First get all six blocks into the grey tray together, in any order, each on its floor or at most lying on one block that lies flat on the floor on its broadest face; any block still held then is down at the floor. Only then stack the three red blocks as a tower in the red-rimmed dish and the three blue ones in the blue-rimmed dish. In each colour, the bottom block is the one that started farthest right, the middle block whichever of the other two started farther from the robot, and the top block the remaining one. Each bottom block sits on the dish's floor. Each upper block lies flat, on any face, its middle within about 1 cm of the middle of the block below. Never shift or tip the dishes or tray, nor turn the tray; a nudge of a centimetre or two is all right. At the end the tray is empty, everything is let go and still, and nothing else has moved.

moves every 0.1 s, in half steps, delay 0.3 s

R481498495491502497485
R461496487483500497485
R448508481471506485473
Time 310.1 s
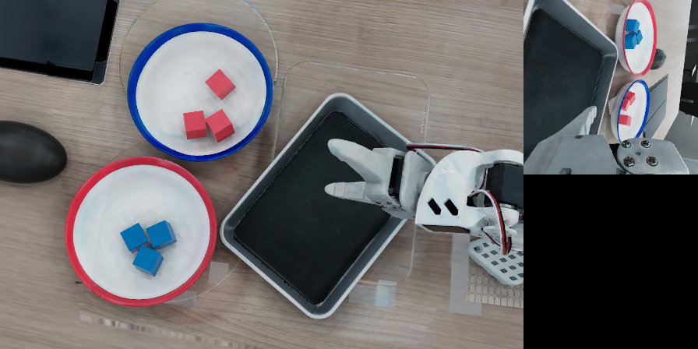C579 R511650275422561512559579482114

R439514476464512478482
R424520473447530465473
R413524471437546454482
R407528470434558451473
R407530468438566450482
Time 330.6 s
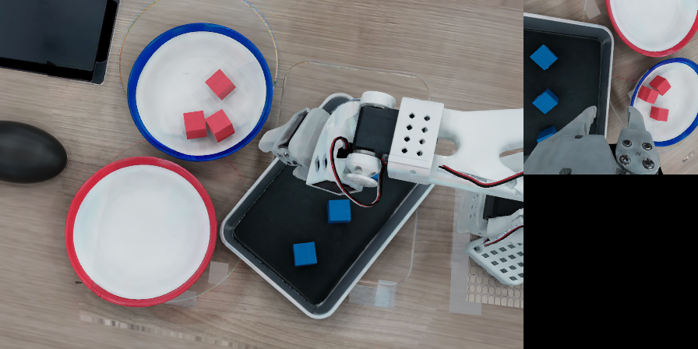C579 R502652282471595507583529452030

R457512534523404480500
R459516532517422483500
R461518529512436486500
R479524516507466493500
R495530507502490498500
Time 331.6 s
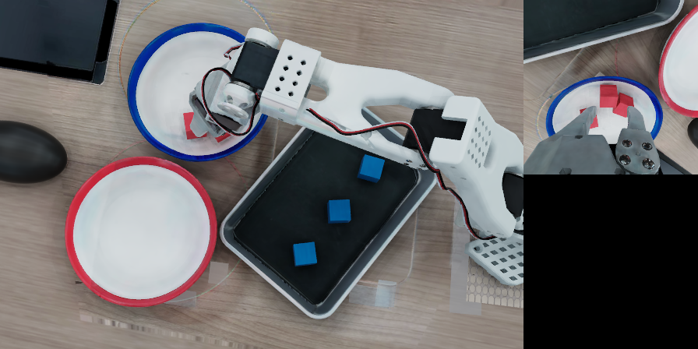C579 R488658293483598507581509558030

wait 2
R499516492499496496500
R501532482496494491500
R505536481496494489500
R509536484496494489500
R498516488499496496493
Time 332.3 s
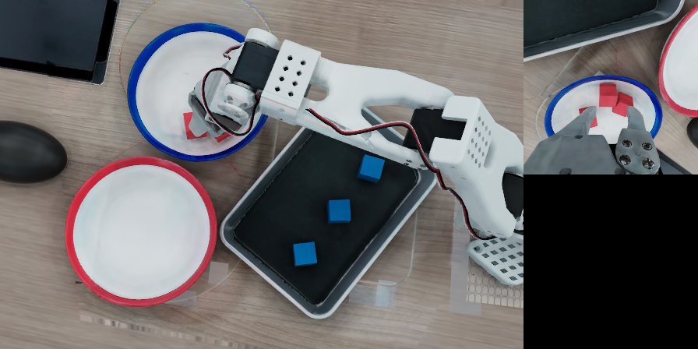C579 R488658293483598508580509559030

R488504490500494502493
R492502491500496502481
R496502491500496500484
R499502492500498500490
R497502492500498500491
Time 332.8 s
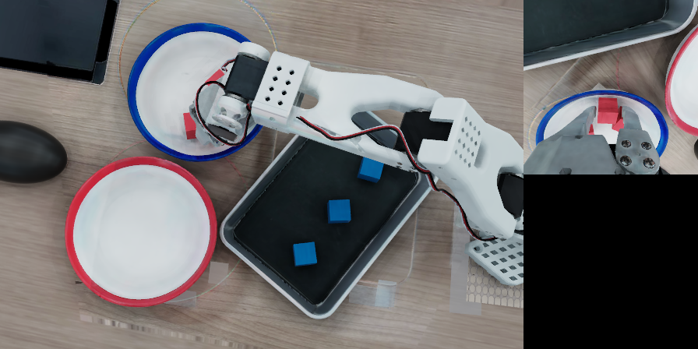C579 R488663291487599506580507560022

R499500494500498500491
R499500492
R503482493
R509464494
R522448478500486498490
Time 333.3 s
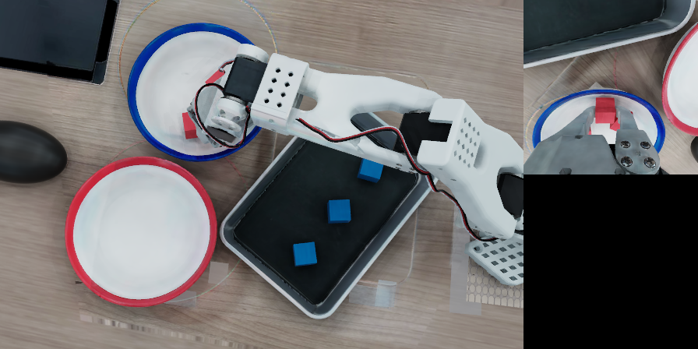C579 R487663291486599506579508561019

R531442468502474502490
R532458443508448511490
R533476425514426520490
R535498414517412525490
R537512414519408525490
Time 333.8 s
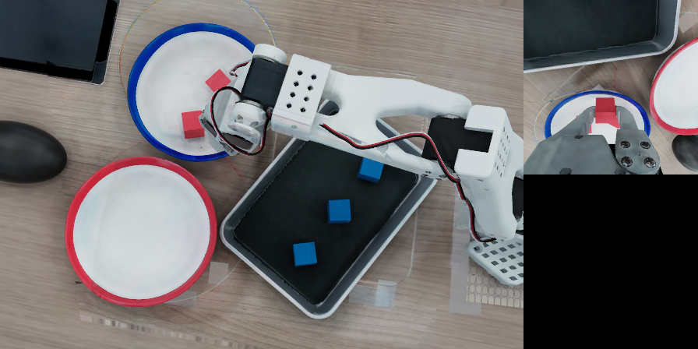C579 R492655286485599505569507572019

R532528431515424518490
R523540449513444514490
R514538475505472507490
R508530490502492500490
R502514498
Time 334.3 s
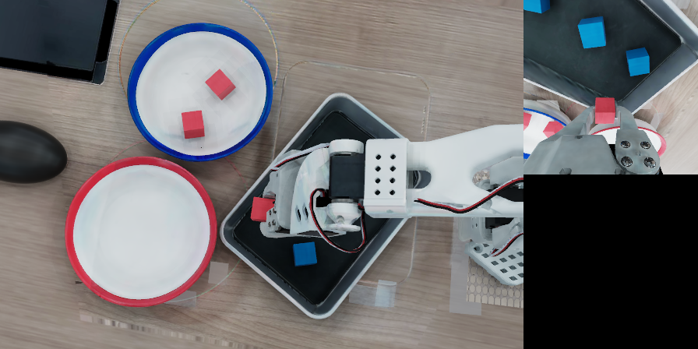C579 R500658267466594501505501600019

R504508499
R502504498
R502504498
hold
hold
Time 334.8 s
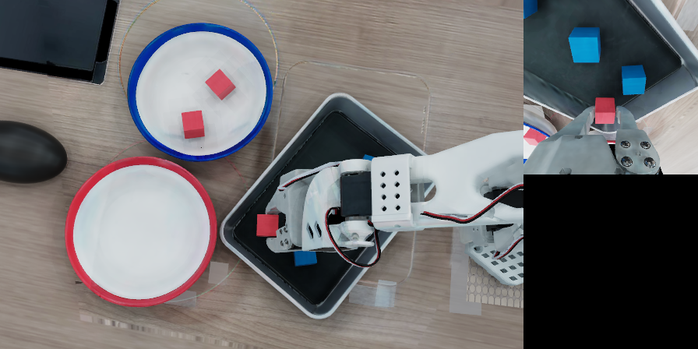C579 R501662265463593500497499600019

hold
R500510500
R500518500500500502490
R502514500500500500505
R504508499
R497494507500504502514
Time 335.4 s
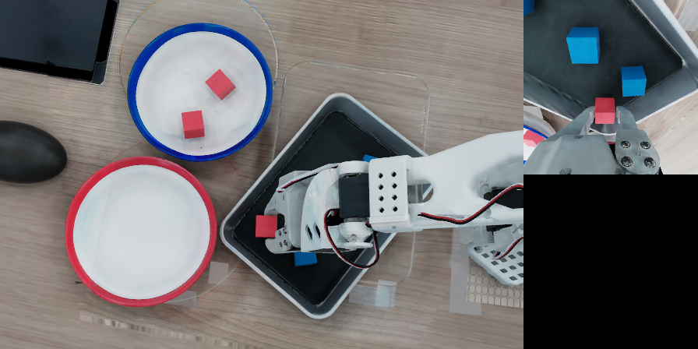C579 R500663265462593500497499600019

R494484513501506504509
R492464522498514502506
R493450528496520499500
R474452560494544499500
R466466592491566494500
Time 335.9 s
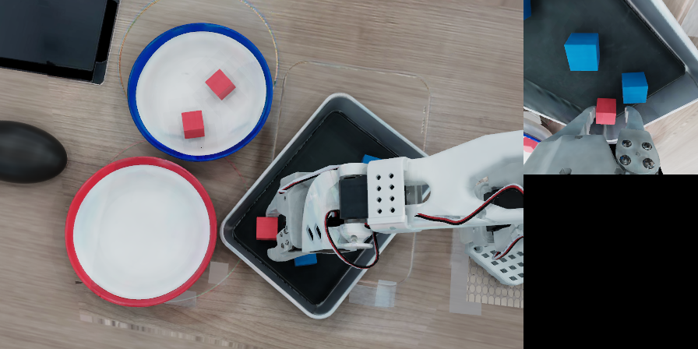C579 R501664266464593500498499600028

R465482610488576490500
R465488612486578490500
R470496603488566490500
R475504596490556492500
R483512574493540493500
